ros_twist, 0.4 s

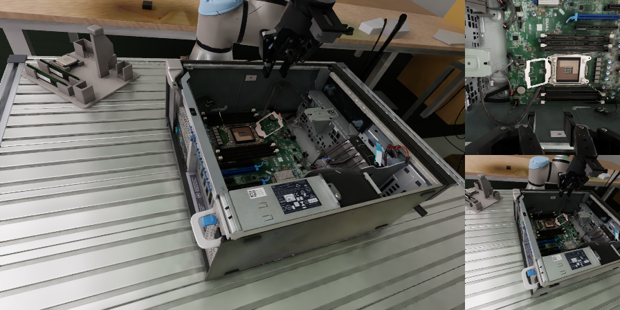R 301 41 194, -20 1 -98, -3 -100 -1, 39. Camera 747 -278 470, -58 36 -73, 32 93 20

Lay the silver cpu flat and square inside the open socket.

twist: {linear: {x: -0.089, y: -0.255, z: 0.001}, angular: {x: -0.05, y: -0.08, z: -0.35}}
gripper: {position: 0.050}
